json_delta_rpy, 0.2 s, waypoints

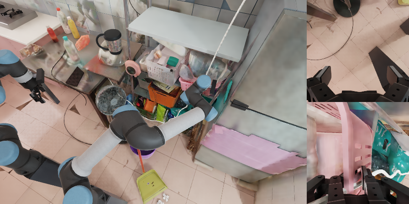R 924 -574 936, 58 0 -81, -81 -14 -57, 11. L 332 250 1072, 1 -1 -100, -68 -74 0, 85. Camera 113 -573 1789, 52 25 -81, 43 -90 0

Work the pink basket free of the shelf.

{"right": {"position": {"x": 1.2, "y": -2.6, "z": 20.4}, "rotation": {"roll": -3.1, "pitch": -0.2, "yaw": 0.5}, "grip": 0.00}, "left": {"position": {"x": 0.0, "y": 0.0, "z": -0.1}}}
